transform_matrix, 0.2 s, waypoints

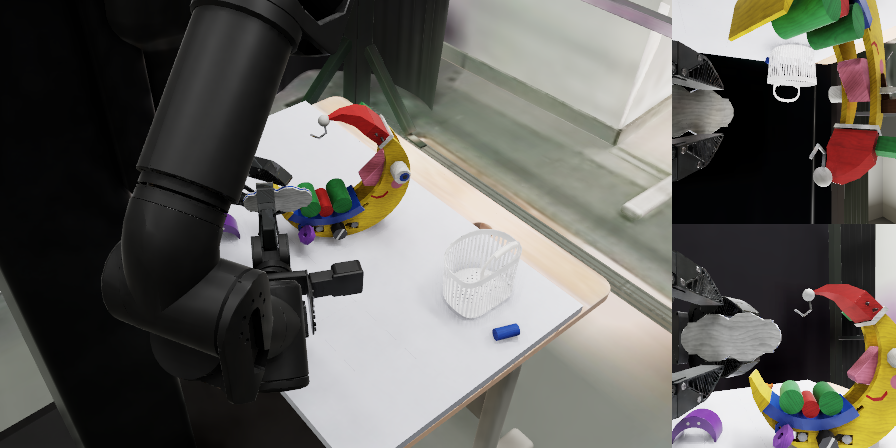R 102 0 173, 50 87 1, 0 1 -100, 65. L 140 4 177, 50 -87 0, 1 0 100, 49. Camera -320 -720 898, 45 58 -68, 79 -61 0
right matrix: 0.865 -0.004 0.502 0.102 -0.502 0.008 0.865 0.000 -0.008 -1.000 0.005 0.173; gripper: 0.065
left matrix: 0.867 0.008 0.498 0.140 0.498 -0.001 -0.867 0.004 -0.007 1.000 -0.005 0.177; gripper: 0.049

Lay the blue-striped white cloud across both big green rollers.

right matrix: 0.866 -0.003 0.500 0.103 -0.500 0.019 0.866 0.001 -0.012 -1.000 0.014 0.176; gripper: 0.067
left matrix: 0.865 0.000 0.501 0.140 0.501 0.000 -0.865 0.003 0.000 1.000 0.000 0.177; gripper: 0.006
